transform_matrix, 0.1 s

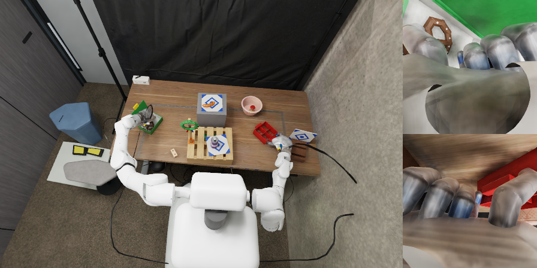R 532 -438 35, 40 31 -86, -63 78 -1, 74, tips -55 -128 219, -61 -220 220, -19 -163 136, 2 -167 131, 22 -172 125. L 626 479 49, 25 47 -85, 86 -52 -4, 68, tips -49 126 216, -52 213 218, -11 152 137, 10 155 132, 31 158 127. Camera -179 42 1379, 48 2 -88, 6 -100 1
right matrix: -0.672 -0.626 0.396 0.532 -0.544 0.780 0.309 -0.438 -0.502 -0.007 -0.865 0.035; gripper: 0.074; thumb: -0.055 -0.128 0.219; index: -0.061 -0.220 0.220; middle: -0.019 -0.163 0.136; ring: 0.002 -0.167 0.131; little: 0.022 -0.172 0.125
left matrix: 0.456 0.855 0.246 0.626 0.718 -0.517 0.466 0.479 0.525 -0.036 -0.850 0.049; gripper: 0.068; thumb: -0.049 0.126 0.216; index: -0.052 0.213 0.218; middle: -0.011 0.152 0.137; ring: 0.010 0.155 0.132; little: 0.031 0.158 0.127

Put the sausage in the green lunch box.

right matrix: -0.670 -0.628 0.396 0.532 -0.545 0.778 0.312 -0.438 -0.504 -0.006 -0.864 0.057; gripper: 0.076; index: -0.060 -0.219 0.220
left matrix: 0.456 0.855 0.247 0.627 0.718 -0.518 0.465 0.477 0.525 -0.035 -0.850 0.073; gripper: 0.070
